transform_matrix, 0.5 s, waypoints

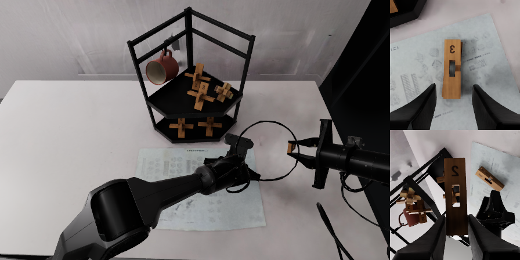R 300 -248 216, 55 57 -61, -76 5 -65, 24. L 313 -102 65, 45 -13 -88, -31 -95 -2, 40. Camera 10 2 715, 57 2 -82, 2 -100 -1
right matrix: 0.340 -0.760 0.554 0.300 -0.820 0.048 0.570 -0.248 -0.460 -0.648 -0.607 0.216; gripper: 0.024
left matrix: 0.837 -0.309 0.451 0.313 -0.280 -0.951 -0.131 -0.102 0.469 -0.016 -0.883 0.065; gripper: 0.040

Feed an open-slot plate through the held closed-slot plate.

right matrix: 0.355 -0.750 0.558 0.298 -0.807 0.056 0.588 -0.244 -0.473 -0.659 -0.585 0.221; gripper: 0.012
left matrix: 0.838 -0.299 0.457 0.315 -0.275 -0.954 -0.121 -0.098 0.472 -0.024 -0.881 0.065
